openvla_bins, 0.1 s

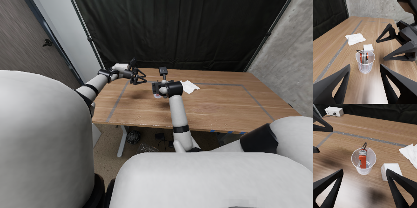R 30 -114 645, -20 -22 95, 97 -16 17, 89. L -77 -171 658, 93 15 34, 14 71 -69, 62. Base. Camera 513, 1 -70 -72

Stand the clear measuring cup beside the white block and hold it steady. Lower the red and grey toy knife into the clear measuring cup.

128 128 128 128 128 128 254 128 128 128 128 128 128 178 128 128 128
